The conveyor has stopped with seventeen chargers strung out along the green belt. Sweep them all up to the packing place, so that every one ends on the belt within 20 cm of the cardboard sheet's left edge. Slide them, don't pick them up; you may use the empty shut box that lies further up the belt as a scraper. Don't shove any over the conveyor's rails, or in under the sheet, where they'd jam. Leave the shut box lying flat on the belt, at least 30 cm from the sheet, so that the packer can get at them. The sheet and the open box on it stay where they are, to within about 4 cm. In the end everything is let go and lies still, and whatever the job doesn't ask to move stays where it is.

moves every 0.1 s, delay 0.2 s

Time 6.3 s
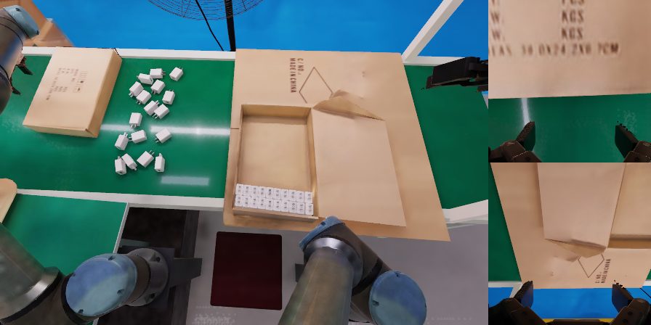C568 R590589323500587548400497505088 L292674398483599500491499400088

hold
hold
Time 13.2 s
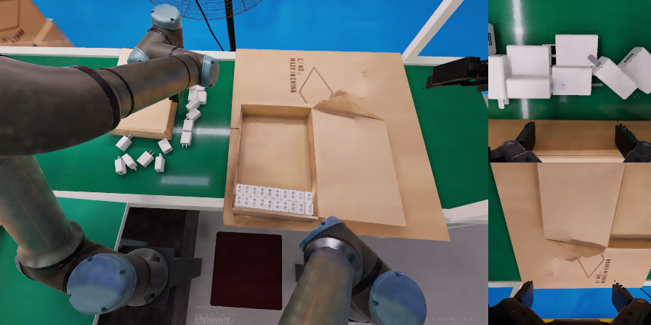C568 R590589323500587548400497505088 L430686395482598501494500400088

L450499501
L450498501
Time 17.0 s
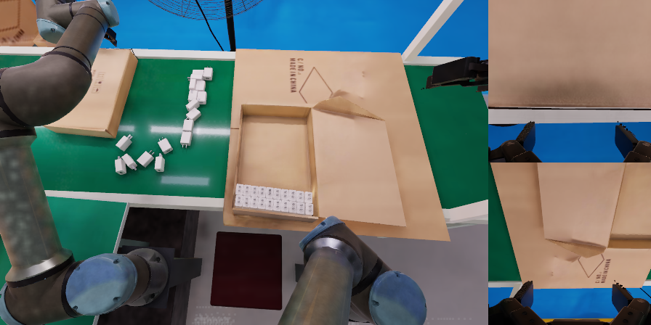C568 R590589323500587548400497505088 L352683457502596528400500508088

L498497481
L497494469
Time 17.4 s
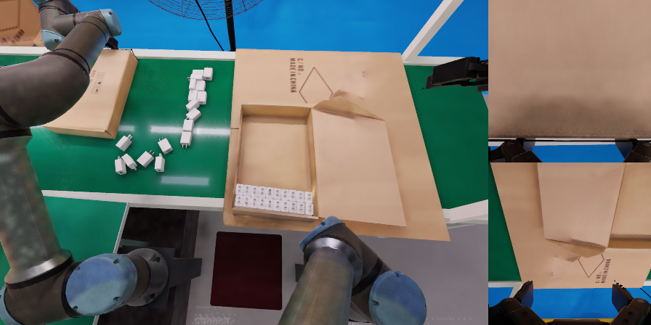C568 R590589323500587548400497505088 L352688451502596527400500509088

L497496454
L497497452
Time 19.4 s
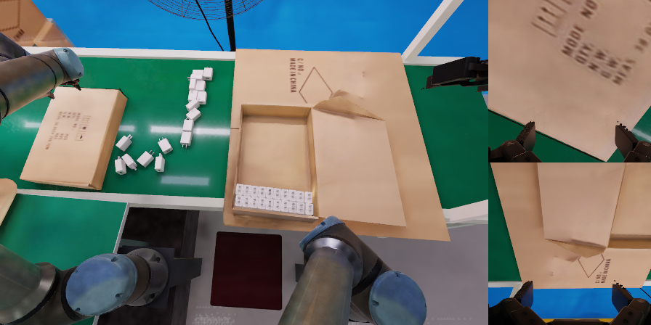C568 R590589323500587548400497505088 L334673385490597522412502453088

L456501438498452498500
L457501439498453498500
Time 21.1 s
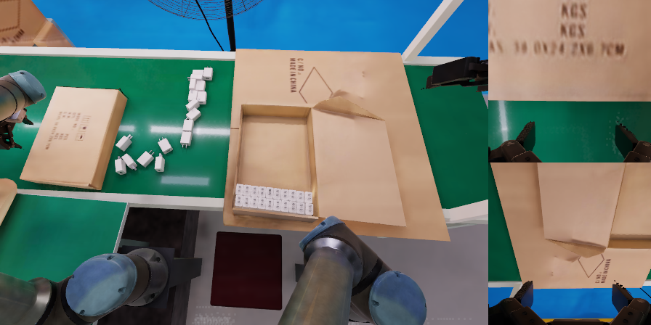C568 R590589323500587548400497505088 L306681347482598501495500400088

L516507499
L520502499
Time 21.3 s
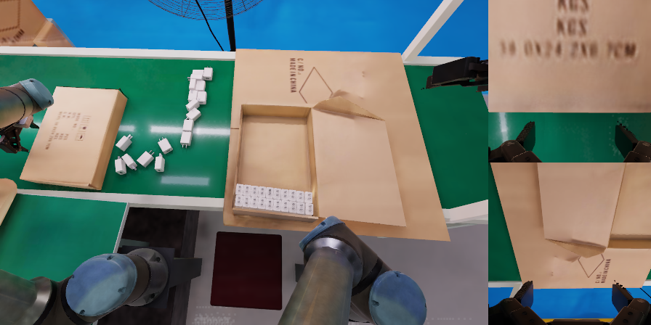C568 R590589323500587548400497505088 L307686347482598501495500400088

L530498498
L537498497500499500500
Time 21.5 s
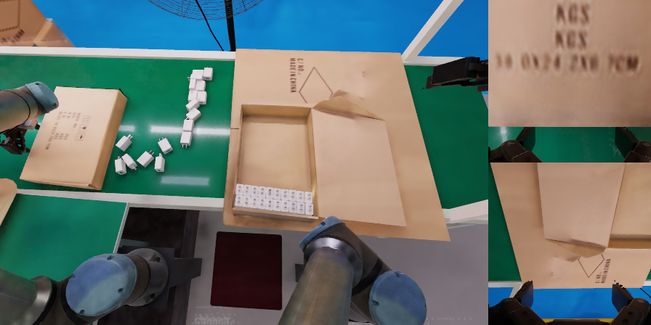C568 R590589323500587548400497505088 L310688347482598501495500400088

L544500497
L545500498
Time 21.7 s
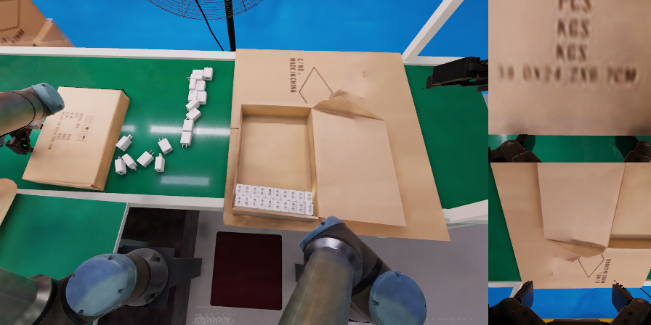C568 R590589323500587548400497505088 L315687346482598501495500400088

L545500499
L545499499
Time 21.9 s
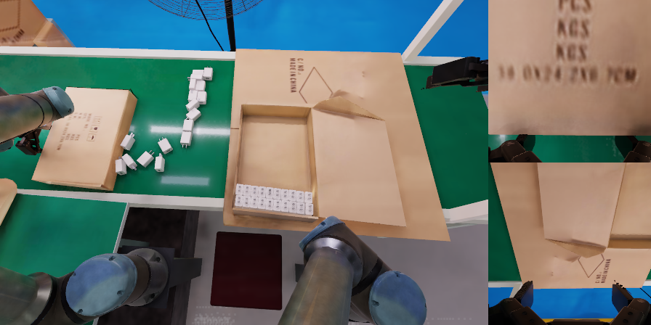C568 R590589323500587548400497505088 L323687345482598500496500400088

L545499498
L545499498
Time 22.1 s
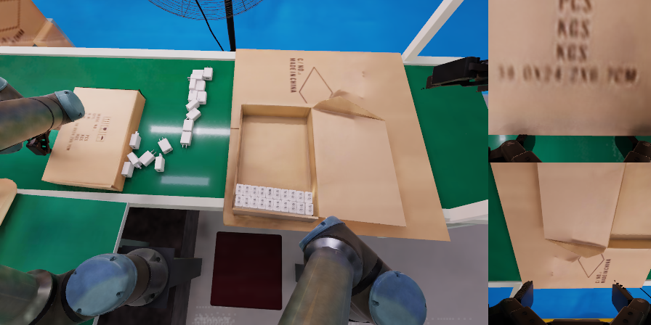C568 R590589323500587548400497505088 L332687345482598500496500400088

L545500498
L545500498
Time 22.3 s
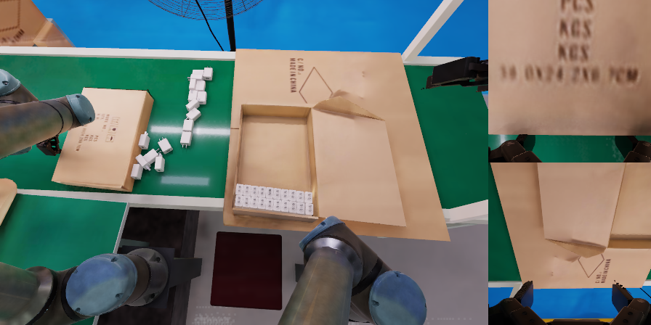C568 R590589323500587548400497505088 L340687345482598500496500400088

L545500498
L545500498
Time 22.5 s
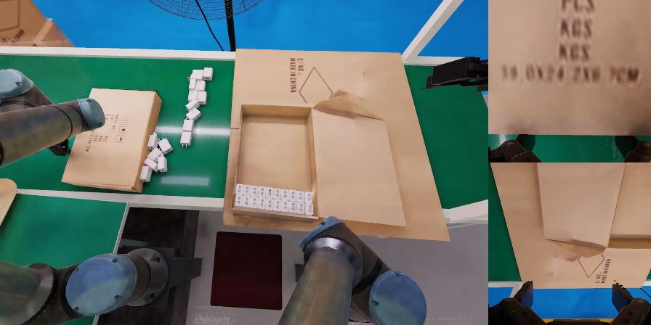C568 R590589323500587548400497505088 L348687344482598500496500400088

L545500498
L545500497
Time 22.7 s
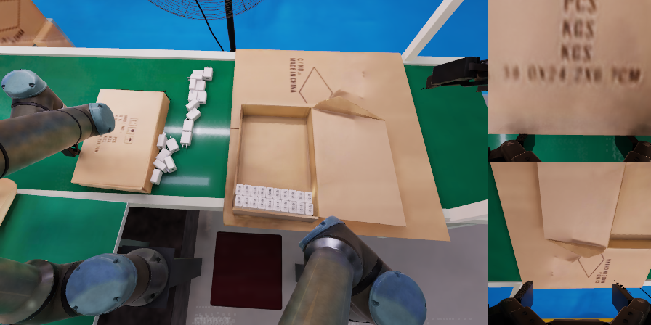C568 R590589323500587548400497505088 L354687344482598500496500400088

L537500498
L528500498
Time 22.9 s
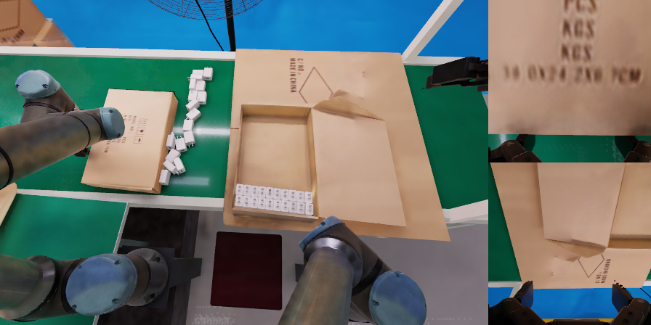C568 R590589323500587548400497505088 L364687343482598500496500400088

L513491499
L504482499
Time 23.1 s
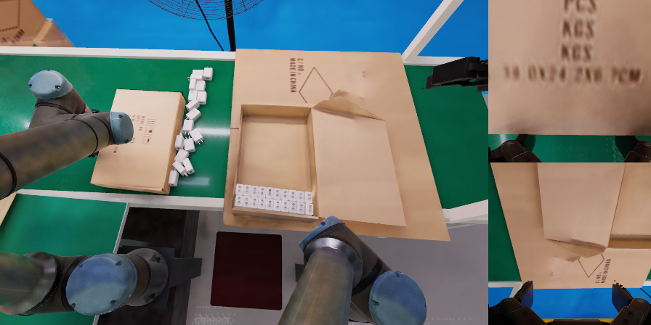C568 R590589323500587548400497505088 L370687343482598500496500400088

L498465501
L498455501
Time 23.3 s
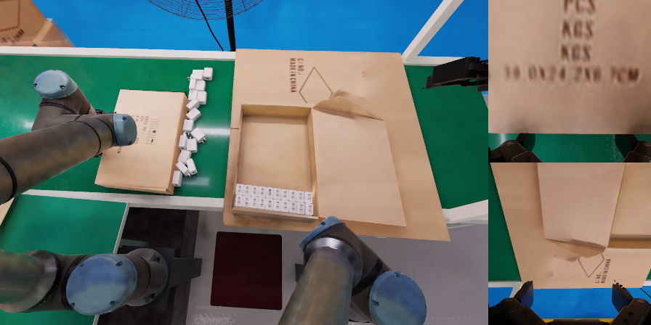C568 R590589323500587548400497505088 L373685343482598500496499400088

L519463502
L539481503
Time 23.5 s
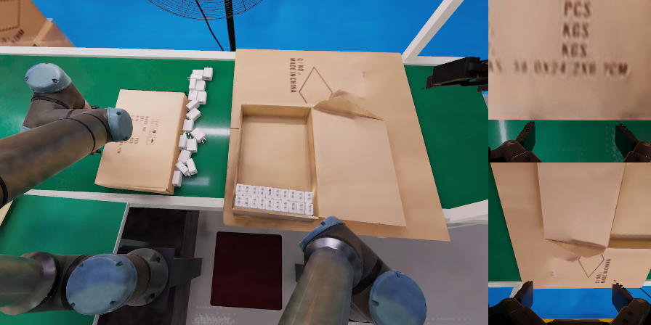C568 R590589323500587548400497505088 L373679343482598500496499400088

L564497504
L573501504500501500500
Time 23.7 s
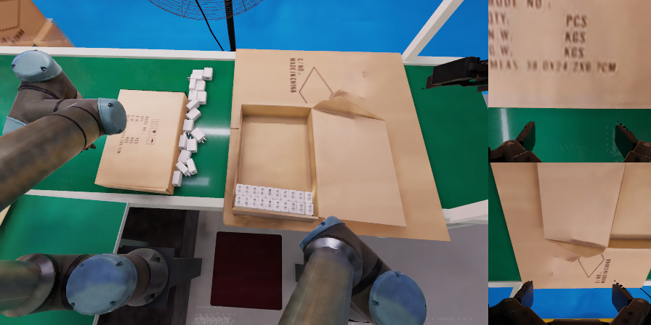C568 R590589323500587548400497505088 L374673343482598500496500400088

L580503504
L580504504
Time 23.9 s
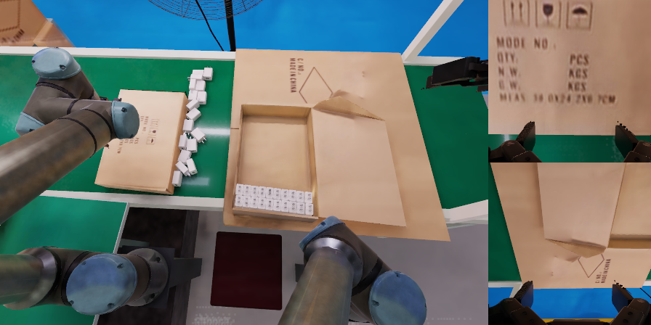C568 R590589323500587548400497505088 L388672344482598500496500400088

L580503504
L581504505500501500500
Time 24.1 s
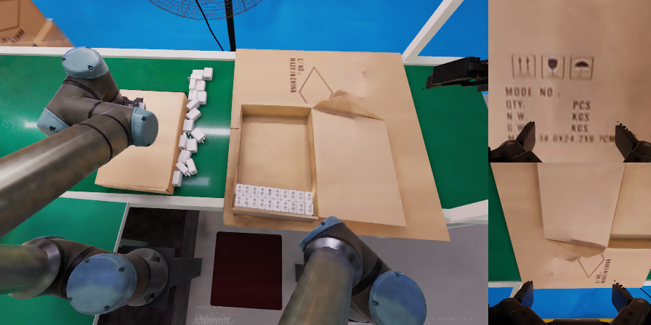C568 R590589323500587548400497505088 L403672345482598501495500400088

L577503505
L573504504
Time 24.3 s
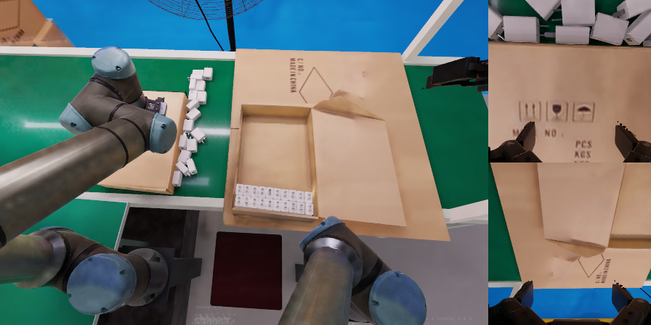C568 R590589323500587548400497505088 L418673345482598501495500400088

L554502503
L537502503
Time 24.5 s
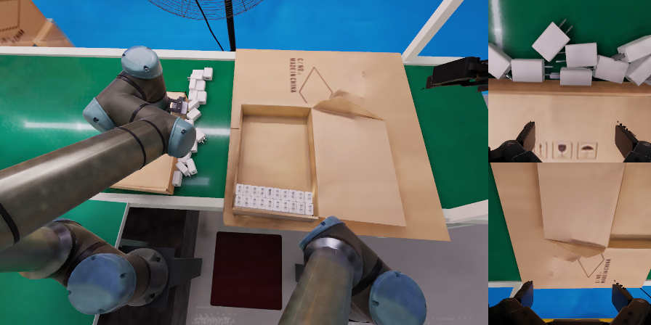C568 R590589323500587548400497505088 L432674346482598501494500400088

L515501501
L507501500
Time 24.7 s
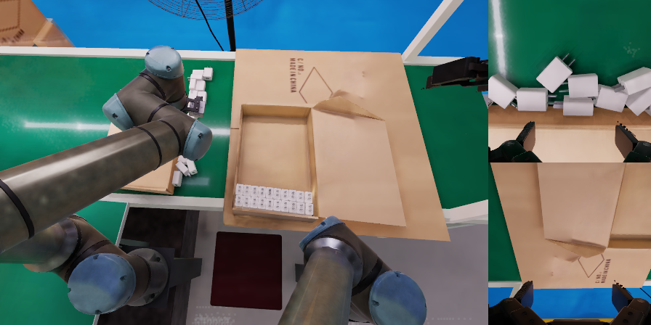C568 R590589323500587548400497505088 L442674346482598501494500400088

hold
hold
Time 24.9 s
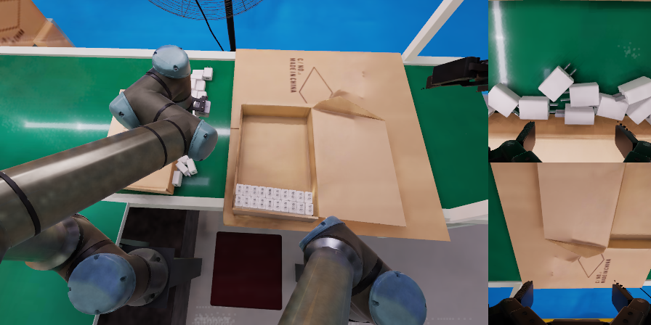C568 R590589323500587548400497505088 L444674347482598501494500400088

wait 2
L501508500500501500500
L501516500
L502527500500502500500
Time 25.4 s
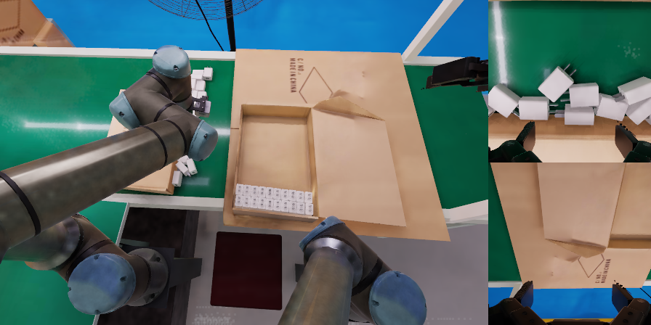C568 R590589323500587548400497505088 L445674347482598501494500400088

L501532500
L495525500
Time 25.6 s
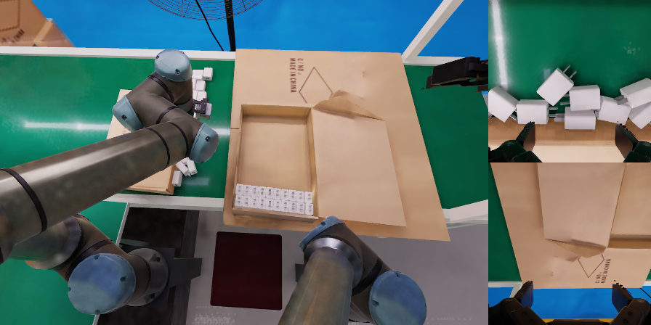C568 R590589323500587548400497505088 L445678347482598501493500400088

L488515501
L480505502
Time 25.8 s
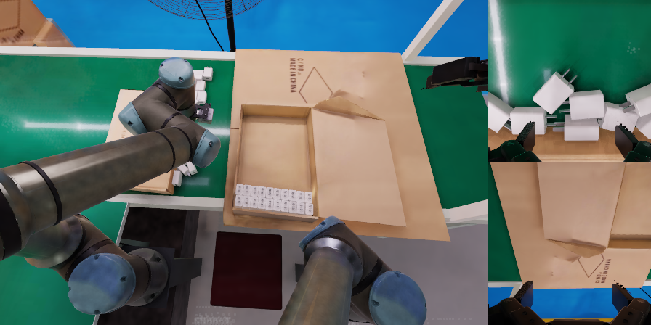C568 R590589323500587548400497505088 L445683347482598501492500400088

L476503503
L466500504
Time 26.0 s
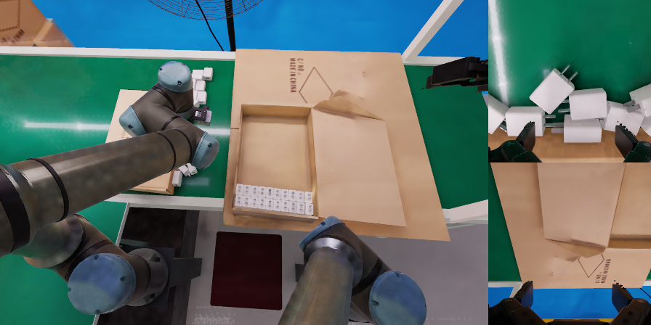C568 R590589323500587548400497505088 L443686347482598501492500400088

L459499505500499500500
L453499504
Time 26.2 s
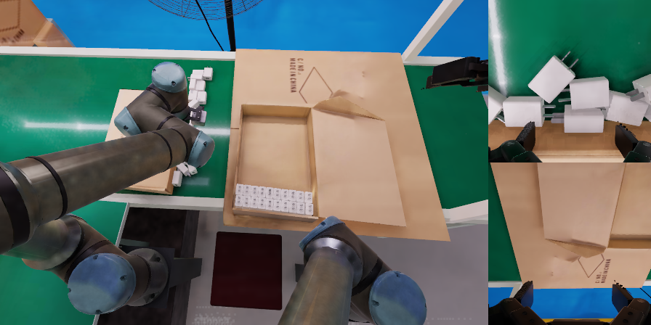C568 R590589323500587548400497505088 L439686347482598501492500400088

L454499504
L453499503
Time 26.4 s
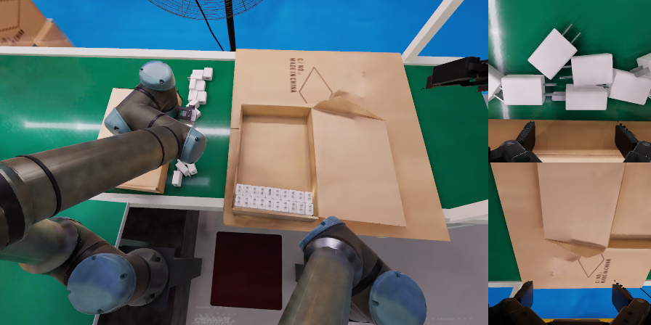C568 R590589323500587548400497505088 L430686348482598501493499400088

L453500503
L452500502
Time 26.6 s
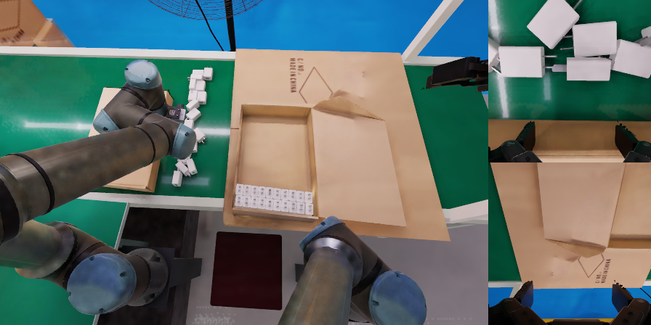C568 R590589323500587548400497505088 L422686349482598501493499400088

L453500503
L462500502
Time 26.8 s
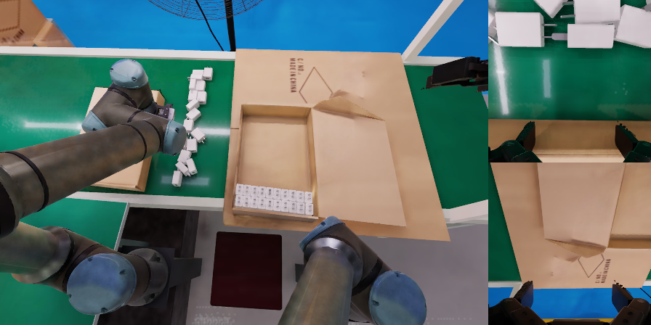C568 R590589323500587548400497505088 L413686349483598501493500400088

L472500502
L488491501
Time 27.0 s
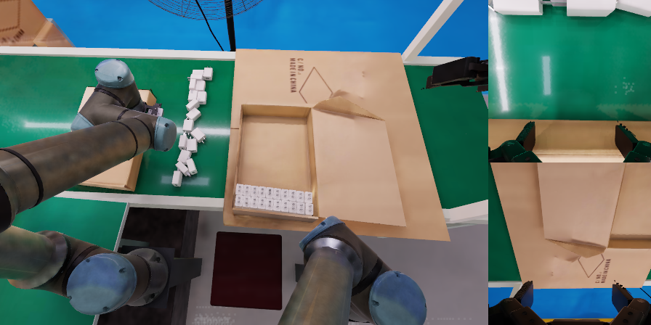C568 R590589323500587548400497505088 L405686350483598501493499400088

L497481501
L503459501
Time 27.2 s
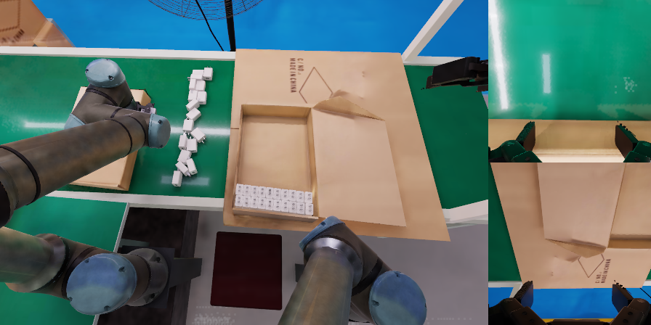C568 R590589323500587548400497505088 L401686350483598501493499400088

L504445501
L496430502
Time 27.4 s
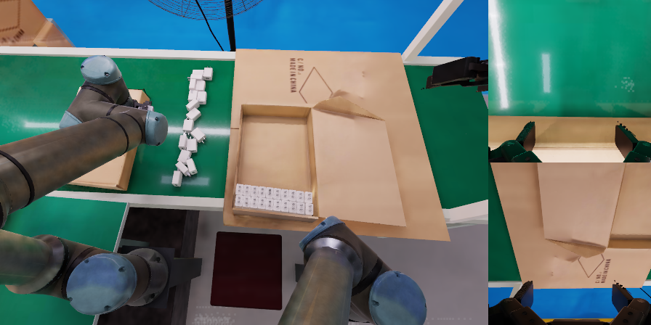C568 R590589323500587548400497505088 L401682350482598500493499400088

L488425502
L481425502
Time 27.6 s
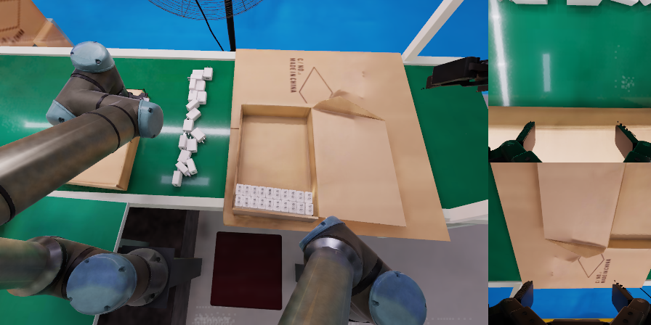C568 R590589323500587548400497505088 L401674350482598500493499400088

L481429501
L486448501
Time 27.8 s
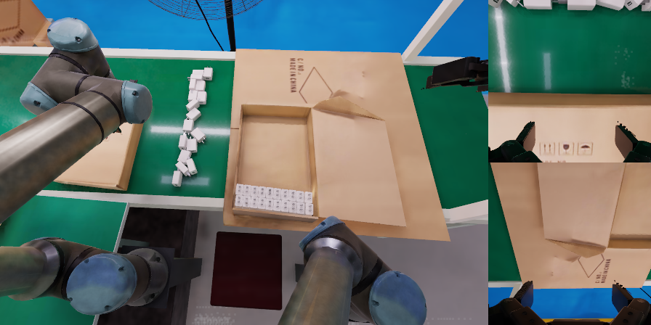C568 R590589323500587548400497505088 L399657350482598500493499400088

L490463501
L496484500
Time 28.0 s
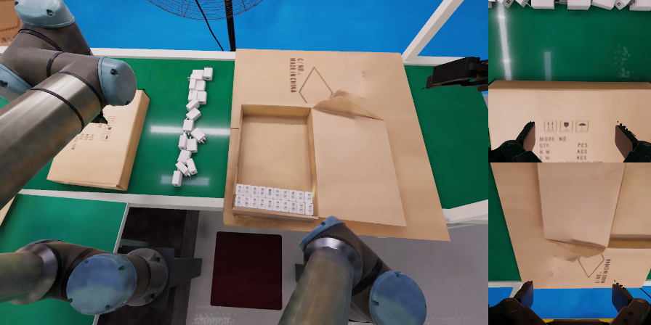C568 R590589323500587548400497505088 L395645351483598501493499400088

L498492500
hold
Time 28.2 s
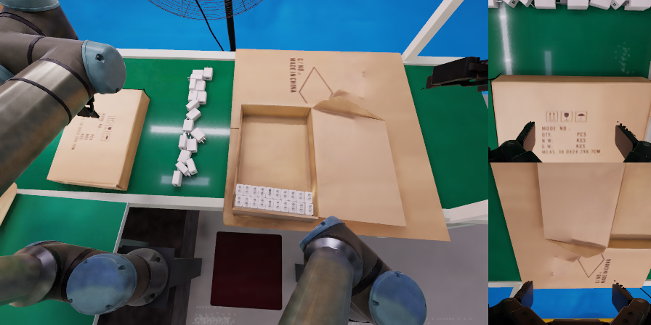C568 R590589323500587548400497505088 L394640351483598501493499400088

hold
hold
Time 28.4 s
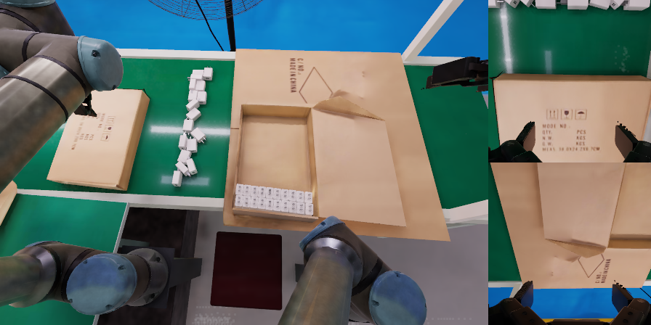C568 R590589323500587548400497505088 L394639351483598501493499400088

hold
hold
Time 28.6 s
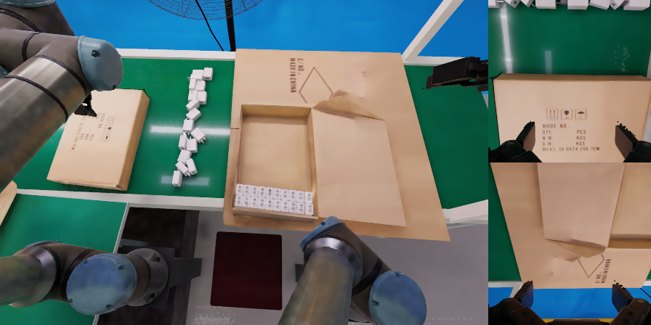C568 R590589323500587548400497505088 L394639351482598501493499400088

hold
hold
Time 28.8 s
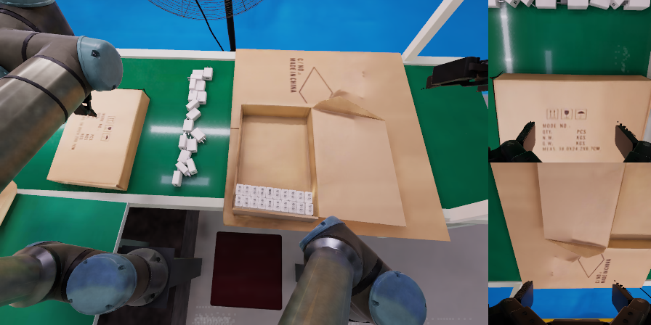C568 R590589323500587548400497505088 L394639351482598501493500400088

hold
hold
